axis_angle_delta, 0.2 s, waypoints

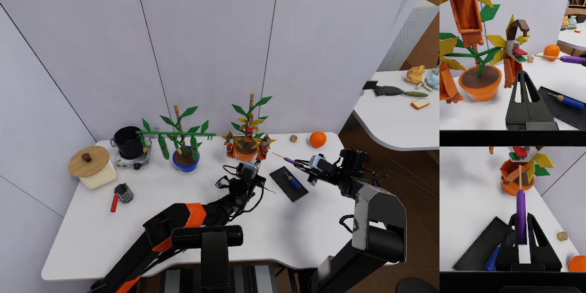R 373 -304 150, 63 70 -34, 76 -48 44, 12. L 378 -164 159, 87 -50 4, -50 -87 1, 0. Camera -88 -18 814, 64 -1 -77, -2 -100 -1

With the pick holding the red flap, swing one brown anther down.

right position: 0.1 0.5 -0.1; rotation: -0.10 -0.01 0.99 0.5; gripper: 0.0
left position: -0.1 -0.2 0.8; rotation: -0.64 -0.73 -0.25 0.3
